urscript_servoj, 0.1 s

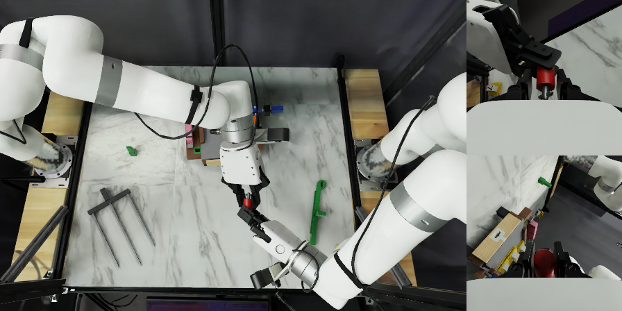R joints 54 13 -50 -76 79 23, -189 -97 190, 64 72 -27, -20 49 85, 22. L joints 1 31 -91 -57 63 -35, -163 -103 198, -73 -20 -65, 18 87 -47, 32. Camera -317 -66 991, 33 1 -94, 1 -100 0
servoj([0.9407, 0.2291, -0.8767, -1.3238, 1.3846, 0.3990]) # right
rq_move(192) # right
servoj([0.0250, 0.5373, -1.5837, -1.0027, 1.0985, -0.6192]) # left
rq_move(162) # left

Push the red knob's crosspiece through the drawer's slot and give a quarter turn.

servoj([0.9234, 0.2218, -0.8607, -1.3350, 1.3514, 0.4015]) # right
rq_move(255) # right
servoj([0.0364, 0.5242, -1.5797, -0.9958, 1.1115, -0.6219]) # left
rq_move(158) # left
